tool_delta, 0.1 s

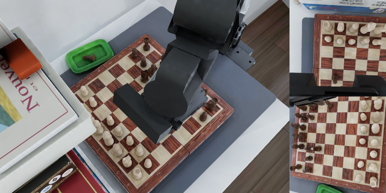R 63 491 214, -19 96 -21, -68 2 73, 21. Camera 573, 0 89 45, 100 1 0

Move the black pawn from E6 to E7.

R499498508497499501499
